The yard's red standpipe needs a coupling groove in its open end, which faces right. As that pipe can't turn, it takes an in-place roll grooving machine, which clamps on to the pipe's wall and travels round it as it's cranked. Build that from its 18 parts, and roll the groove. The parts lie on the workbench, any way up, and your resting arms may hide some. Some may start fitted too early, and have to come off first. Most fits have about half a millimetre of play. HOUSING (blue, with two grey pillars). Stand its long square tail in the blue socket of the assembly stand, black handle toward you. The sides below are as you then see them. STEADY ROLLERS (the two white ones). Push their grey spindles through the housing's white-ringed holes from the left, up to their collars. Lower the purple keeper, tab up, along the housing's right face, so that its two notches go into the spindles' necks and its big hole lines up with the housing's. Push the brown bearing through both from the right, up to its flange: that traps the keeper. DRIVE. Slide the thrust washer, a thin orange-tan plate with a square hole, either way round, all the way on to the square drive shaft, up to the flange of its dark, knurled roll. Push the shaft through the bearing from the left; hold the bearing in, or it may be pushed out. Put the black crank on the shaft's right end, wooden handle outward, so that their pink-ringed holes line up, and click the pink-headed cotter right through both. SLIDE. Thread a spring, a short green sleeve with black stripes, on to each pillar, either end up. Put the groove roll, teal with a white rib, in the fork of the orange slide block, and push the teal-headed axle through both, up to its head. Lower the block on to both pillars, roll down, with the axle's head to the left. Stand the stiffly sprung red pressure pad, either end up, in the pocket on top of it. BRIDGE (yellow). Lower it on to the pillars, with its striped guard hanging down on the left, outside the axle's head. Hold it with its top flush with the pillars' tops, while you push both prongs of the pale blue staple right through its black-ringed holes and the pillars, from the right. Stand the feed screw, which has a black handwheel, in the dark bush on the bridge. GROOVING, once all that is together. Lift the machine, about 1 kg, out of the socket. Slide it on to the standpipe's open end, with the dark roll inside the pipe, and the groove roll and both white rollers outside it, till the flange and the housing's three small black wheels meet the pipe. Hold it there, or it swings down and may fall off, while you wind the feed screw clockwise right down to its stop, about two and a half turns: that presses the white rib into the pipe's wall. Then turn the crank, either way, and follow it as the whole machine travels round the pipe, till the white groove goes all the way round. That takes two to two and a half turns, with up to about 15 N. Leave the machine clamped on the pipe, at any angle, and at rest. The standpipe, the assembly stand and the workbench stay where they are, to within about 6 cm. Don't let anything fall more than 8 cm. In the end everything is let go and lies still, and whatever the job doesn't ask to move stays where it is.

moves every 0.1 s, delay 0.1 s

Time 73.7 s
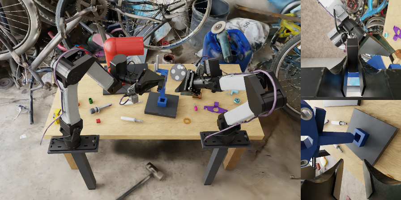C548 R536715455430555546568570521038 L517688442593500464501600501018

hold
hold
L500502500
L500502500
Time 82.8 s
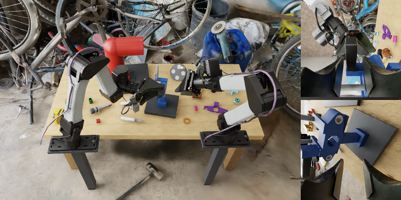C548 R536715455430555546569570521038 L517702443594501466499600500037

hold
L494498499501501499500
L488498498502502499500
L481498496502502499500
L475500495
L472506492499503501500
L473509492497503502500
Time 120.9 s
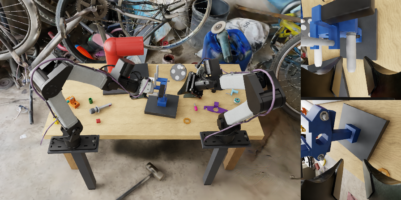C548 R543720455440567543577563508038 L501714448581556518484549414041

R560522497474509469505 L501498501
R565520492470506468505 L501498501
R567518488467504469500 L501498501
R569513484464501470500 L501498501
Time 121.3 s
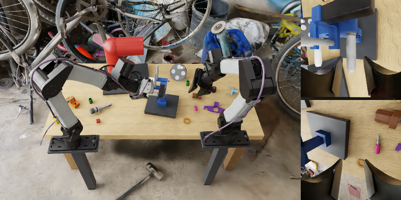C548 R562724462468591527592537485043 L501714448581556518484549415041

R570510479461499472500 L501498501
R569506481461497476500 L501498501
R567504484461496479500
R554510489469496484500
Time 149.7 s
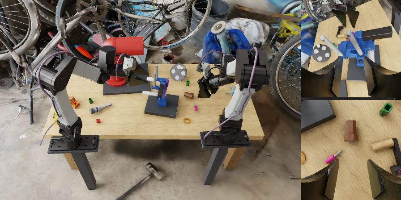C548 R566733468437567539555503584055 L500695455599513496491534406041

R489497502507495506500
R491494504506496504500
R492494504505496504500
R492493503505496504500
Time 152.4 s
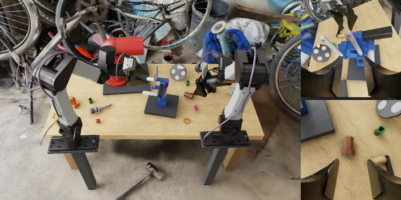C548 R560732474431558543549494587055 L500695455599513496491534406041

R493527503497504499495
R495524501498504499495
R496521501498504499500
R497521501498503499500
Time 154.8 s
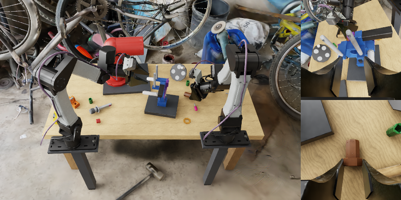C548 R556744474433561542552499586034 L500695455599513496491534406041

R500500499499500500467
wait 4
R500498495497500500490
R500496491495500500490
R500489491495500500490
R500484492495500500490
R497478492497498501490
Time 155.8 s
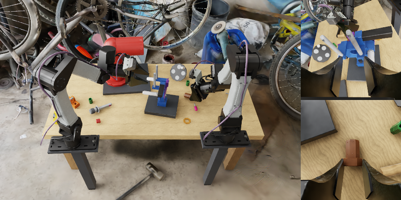C548 R557743470433564538552504586034 L500695455599513496491534406041

R493472495499497502490
R481462486501491504490
R469455476502485507490
R461447467503481509490
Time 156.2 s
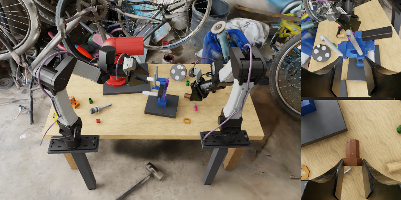C548 R553736465430564532547506588034 L500695455599513496491534406041

R458443464504479511490
R464446471506481510490
R469449480508484510490
R475459492509489508490
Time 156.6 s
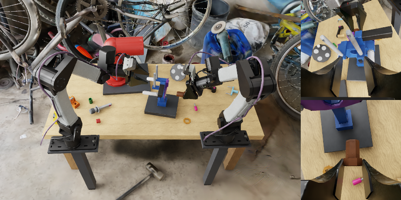C548 R542722456421557521529505595034 L500695455599513496491534406041

R476465500509492507490
R478474503507494506490
R480480505506496505490
R486482508506498504490
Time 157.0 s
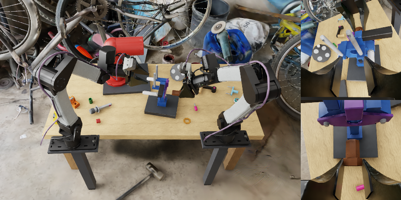C548 R536718453418555516522504597034 L500695455599513496491534406041

R490482511507499504490
R493482514508500504490
R494482515508500504490
R494482515509500504490
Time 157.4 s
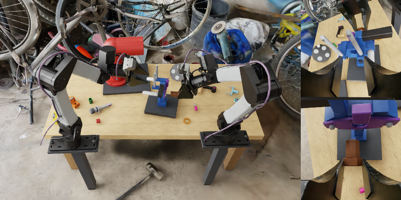C548 R535718452418555515521506598034 L500695455599513496491534406041

R494482515509500504490
R494484513508500504490
R496488509506500503490
R497492505504500502490
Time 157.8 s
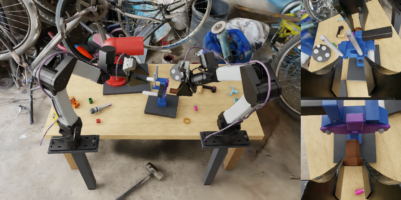C548 R534715455416552519522500598034 L500695455599513496491534406041

R498495502
R499497500
hold
hold
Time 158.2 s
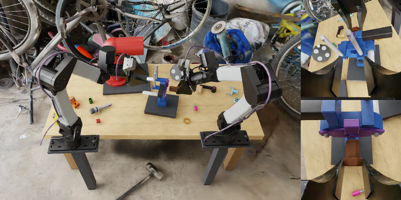C548 R534713456416550520522498598034 L500695455599513496491534406041

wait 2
R498501499499499499490
R496500500498499498490
R494500501
R495502501
R499508499496501497490
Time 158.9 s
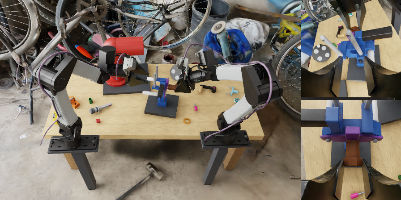C548 R531711456415549519519497598034 L500695455599513496491534406041

R501510499496501497490
R502509500496501497490
R502509500497501497490
R502509500497501497490
R503509500497501497490
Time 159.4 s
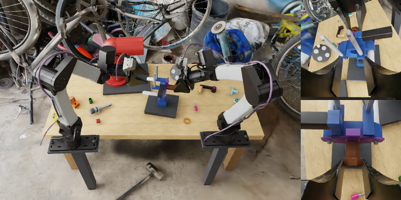C548 R531711456415550518519497598034 L500695455599513496491534406041

R503508500497501498490
R502506499498501498490
R502504499
R502503499
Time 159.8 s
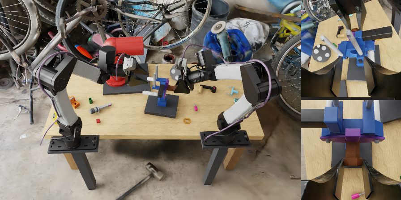C548 R531713456416551518520498598034 L500695455599513496491534406041

R501502498
R501502498
R501501498
hold
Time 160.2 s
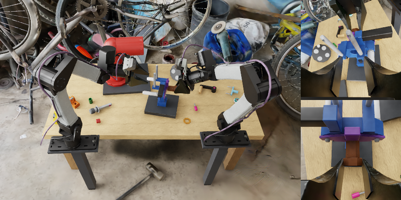C548 R531713456417552518520499598034 L500695455599513496491534406041

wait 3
R498499502
R496498503501501501490
R494498503
R493498504
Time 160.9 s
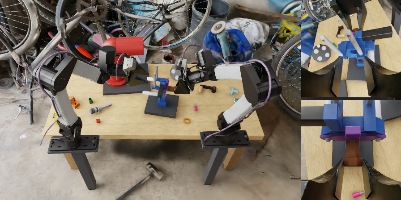C548 R531713456417553518521500598034 L500695455599513496491534406041

R493498504
R493498505502500501490
R494496506
R495496507503500502490
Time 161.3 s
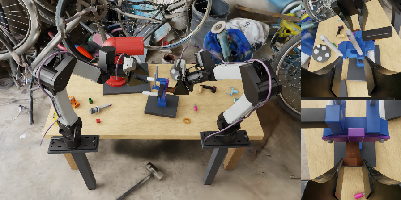C548 R530714455417554516520502598034 L500695455599513496491534406041

R496494507503500502490
R496494507503500502490
R496494507503500502490
R496494507503500502490
R496494506503500503490
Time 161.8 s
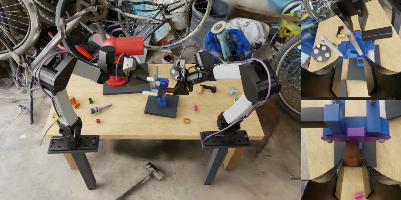C548 R530715455418554516521502598034 L500695455599513496491534406041

R496493506504500503490
R496493506504500503490
R496494506504500502490
R496493506504499502490
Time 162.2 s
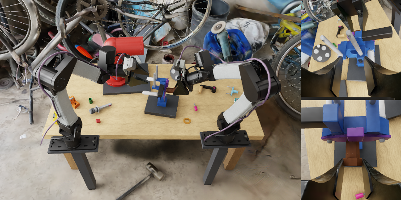C548 R530715455418554516521503598034 L500695455599513496491534406041

R496494505504499502490
R496494505504499502490
R496494505504499502490
R496494505504499502490
R500495503503499502490
R504497500502499502490
R507496500504498503490
R510496500505498504490
R512498497504499503490
R513503492
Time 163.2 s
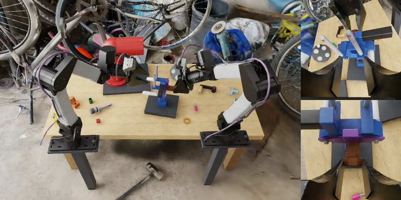C548 R531712458416550520522498598034 L500695455599513496491534406041

R509507489
R505511486496499498490
R503513485495499498490
R503514485495499498490
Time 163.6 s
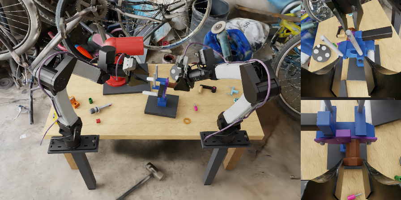C548 R531711459415548521522495597034 L500695455599513496491534406041

R504515484494499498490
R504515484494499497490
R504515484494499497490
R504515484494499497490
R504515484494499497490
R504515484494499497490
R504514485495499498490
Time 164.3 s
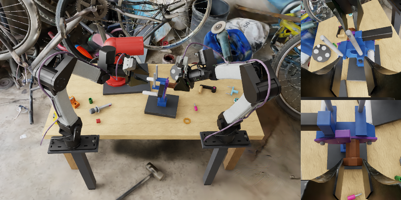C548 R531712458415549520521496598034 L500695455599513496491534406041

R505511489495500498490
R504506493497501499490
R503502496
R503502496
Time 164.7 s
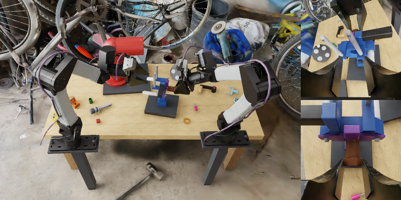C548 R532714456416550519521498598034 L500695455599513496491534406041

R502501497
R502501498
R502502498
R502502499
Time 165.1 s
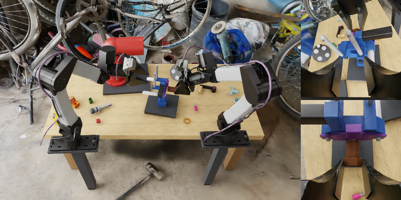C548 R532714455416550519521499598034 L500695455599513496491534406041

hold
hold
hold
hold
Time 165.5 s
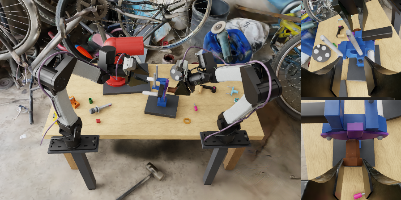C548 R532714455416551518521500598034 L500695455599513496491534406041

R503500499499499499490
R506500498
R507497500
R506493505502500501490
R499491507504499502490
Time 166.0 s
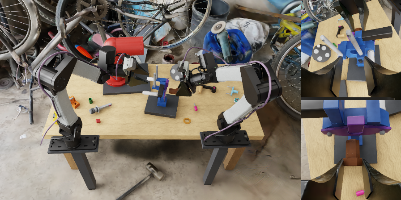C548 R534716454417553518523503597034 L500695455599513496491534406041

R493489508505498502490
R490490507505498502490
R490491508504498502490
R490491507504498502490
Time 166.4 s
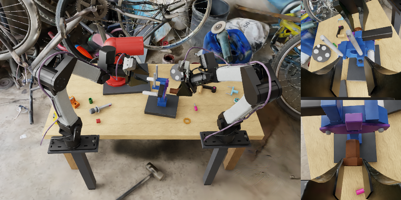C548 R534716454417553518523503597034 L500695455599513496491534406041

R491491508504498502490
R492491509505498502490
R493491509505499502490
R493491509505499502490
R493491509505498502490
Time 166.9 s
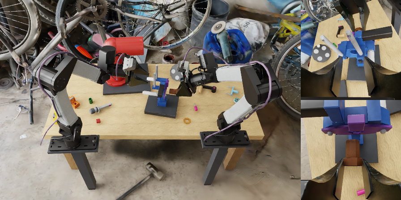C548 R534715454417553517522503597034 L500695455599513496491534406041

R494492509505499502490
R495493509504499501490
R496496506
R498499503
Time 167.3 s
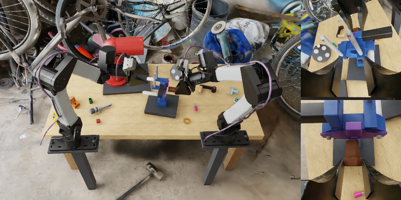C548 R532713456416551519521500598034 L500695455599513496491534406041

hold
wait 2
R499500501
R497499503500501500490
R495499503
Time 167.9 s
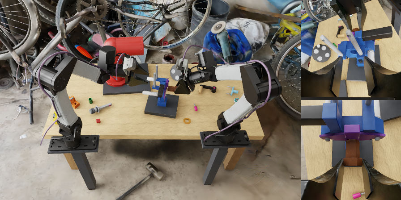C548 R531713456416551518521499598034 L500695455599513496491534406041

R494499503
R495500502
R496500501
R498500501
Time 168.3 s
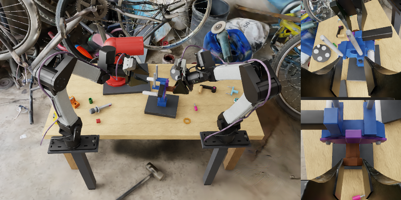C548 R529713456416550518520499598034 L500695455599513496491534406041

hold
hold
hold
hold
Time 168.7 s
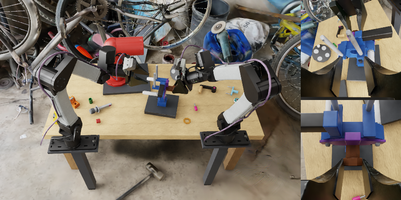C548 R529713457416550519521499598034 L500695455599513496491534406041

hold
hold
R499500501
R497499503501500500490
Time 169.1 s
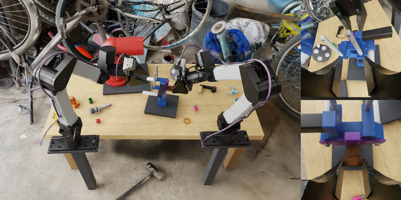C548 R529713457416551519522499598034 L500695455599513496491534406041

R493498505
R489498506501500501490
R486497507
R484498507
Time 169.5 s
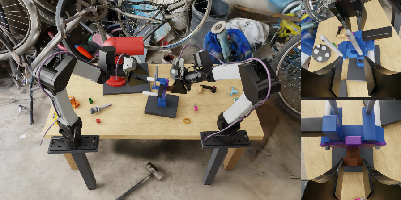C548 R526713457416550519521499598034 L500695455599513496491534406041

R487499506501500500490
R489499505
R493500503499500500490
R495500502
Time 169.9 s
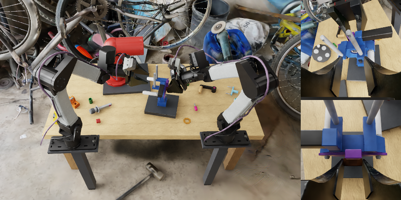C548 R523713458415550519521499598034 L500695455599513496491534406041

R497501501
R497500501
R498500501
R498501501
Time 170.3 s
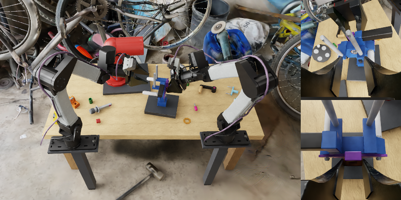C548 R523713458416550519521499598034 L500695455599513496491534406041

R498501501
hold
hold
hold
hold
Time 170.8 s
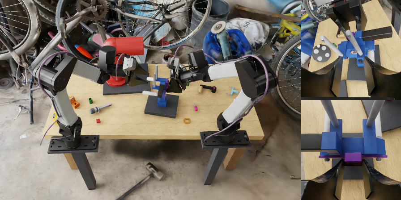C548 R522713458415550519521499598034 L500695455599513496491534406041

R500500501500499500524
R499500501500499500524
R500500501500499500522
hold
R500498499
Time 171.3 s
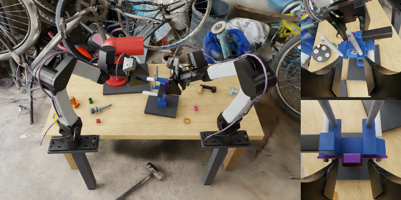C548 R522714458416551518521500598057 L500695455599513496491534406041

R500498499
R500498499
R500498499
R500498499
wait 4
L491509501497496504500
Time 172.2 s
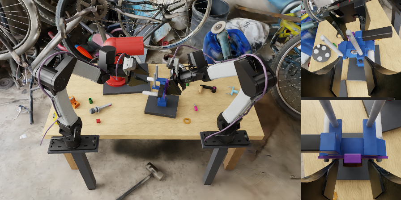C548 R522714458415550518520500598057 L500695455599513496491534406041

L482517502494493507500
L460529501491486513505
L440538499488480518505
L424543493487476521506
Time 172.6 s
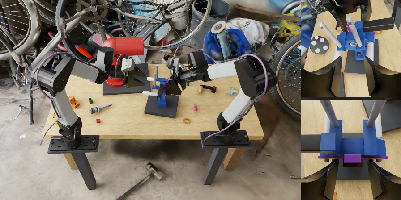C548 R522713458415550518520500598057 L491700456598522505499528404045

L417548488486475522500
L416551480483477522505
L418551473481479520500
L423547466480482518500
